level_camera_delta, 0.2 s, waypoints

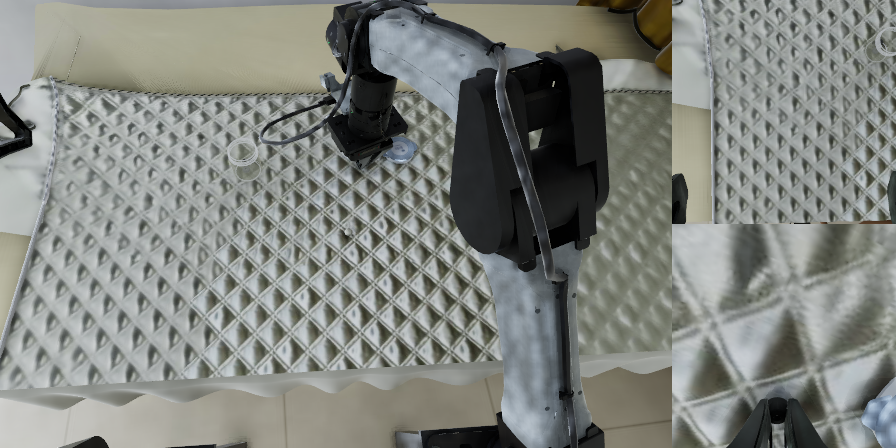R 59 542 383, 0 100 -1, 89 0 45, 10. L -297 263 202, -1 89 45, 100 -1 5, 98. Camera 556, 3 90 44, 100 -3 0

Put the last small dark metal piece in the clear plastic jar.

R499498502501500500496 L500500500500500500501
